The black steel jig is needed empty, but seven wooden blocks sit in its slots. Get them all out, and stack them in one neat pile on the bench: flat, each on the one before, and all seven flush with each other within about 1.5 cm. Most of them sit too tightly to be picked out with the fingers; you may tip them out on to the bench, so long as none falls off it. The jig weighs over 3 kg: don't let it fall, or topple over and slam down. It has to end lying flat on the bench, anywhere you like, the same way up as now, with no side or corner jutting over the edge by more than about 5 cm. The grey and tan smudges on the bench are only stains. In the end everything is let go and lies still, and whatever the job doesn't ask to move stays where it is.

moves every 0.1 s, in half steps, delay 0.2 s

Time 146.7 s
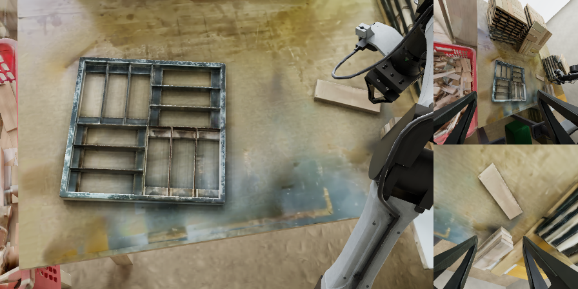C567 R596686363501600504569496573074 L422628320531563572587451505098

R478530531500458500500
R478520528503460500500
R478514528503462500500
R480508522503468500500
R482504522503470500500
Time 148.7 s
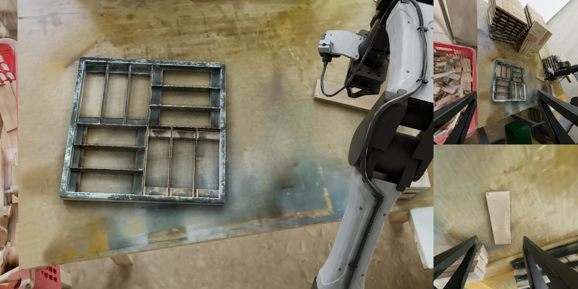C567 R588696372501600503527497596074 L422628320531563572587451505098

hold
hold
hold
hold
R493526500497494500500
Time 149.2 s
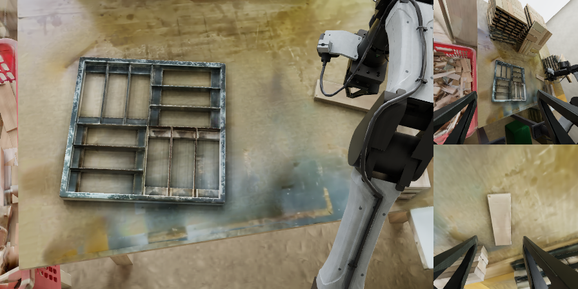C567 R587696372499600503526498596074 L422628320531563572587451505098

R486546500494490501500
R481558499494488501500
R483560500494488501500
R489550505497492500500
R496540509500494500500
R498534506
R498532503
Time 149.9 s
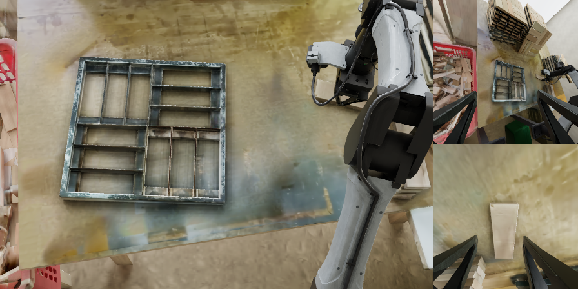C567 R584705372498600499521502598074 L422628320531563572587451505098

R499530502
R498528503
R500528503
R499528502
R499524502
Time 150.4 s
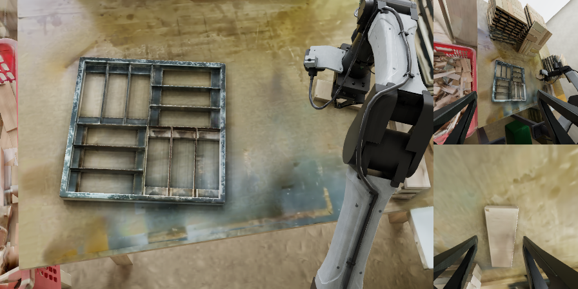C567 R584709373498600499520501598074 L422628320531563572587451505098

R498518499
R498514499
R498510499
R500510497
R498510496
